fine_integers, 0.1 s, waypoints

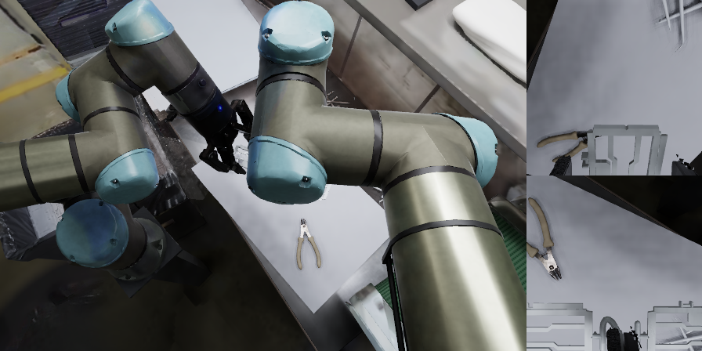R 340 147 237, 0 0 -100, -35 94 0, 4. L 313 214 215, 18 -47 -86, 94 35 0, 65. Camera 142 3 760, 28 27 -92, 70 -71 1
33976,14678,23661,5530,-30911,45,421,31277,21397,21525,15278,21963,-4115,6483

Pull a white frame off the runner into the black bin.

33943,14630,23720,5572,-30891,50,4,31373,21255,21129,15299,21968,-4096,2483
